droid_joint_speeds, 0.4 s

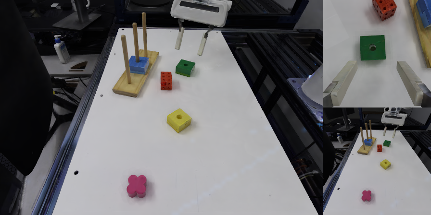R joints -110 49 71 -138 -39 144 -26, 444 -190 72, 19 36 -91, 88 -47 0, 76. Camera 563 449 416, -2 -69 -72, -100 1 3

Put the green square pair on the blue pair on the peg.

[0.09, 0.01, -0.09, 0.00, -0.04, 0.07, 0.03, 0.00]
